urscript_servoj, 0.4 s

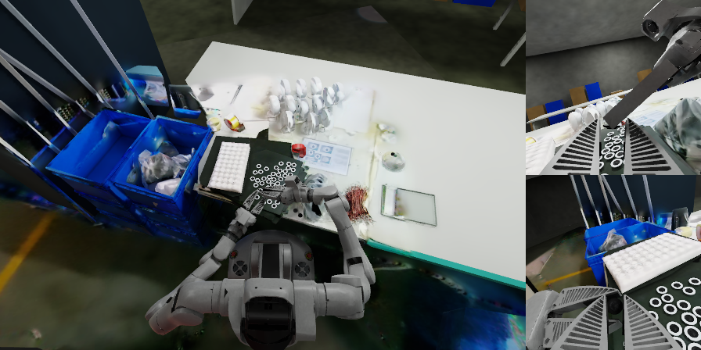R joints -70 -27 -11 -115 22 -59 52, 526 31 193, 30 85 -42, 87 -43 -25, 21. L joints 103 41 26 -112 -9 -18 8, 522 43 179, 85 -53 9, -49 -83 -27, 35. Camera -129 -7 1376, 54 3 -84, 2 -100 -3
servoj([-1.2187, -0.4702, -0.1935, -2.0111, 0.3783, -1.0240, 0.9114]) # right
rq_move(209) # right
servoj([1.7892, 0.7100, 0.4476, -1.9471, -0.1535, -0.3096, 0.1427]) # left
rq_move(181) # left

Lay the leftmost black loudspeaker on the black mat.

rq_move(218) # right
servoj([1.7883, 0.7108, 0.4470, -1.9455, -0.1541, -0.3083, 0.1425]) # left
rq_move(202) # left
